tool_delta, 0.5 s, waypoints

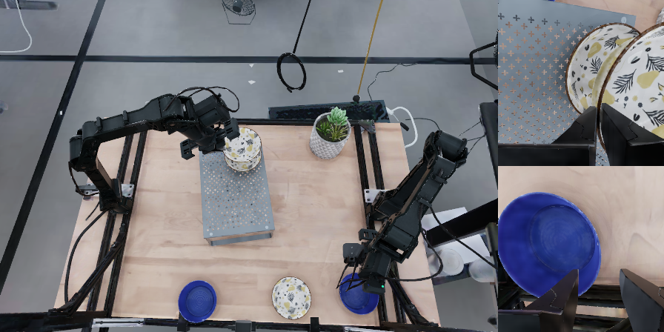R 317 959 97, -5 97 -25, 15 25 96, 29. L -100 791 421, 39 91 9, 89 -41 21, 3. Camera 1053, -2 91 42, 100 3 0

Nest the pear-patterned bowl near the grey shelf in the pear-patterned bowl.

R500502513500500501501 L501493516500500500497
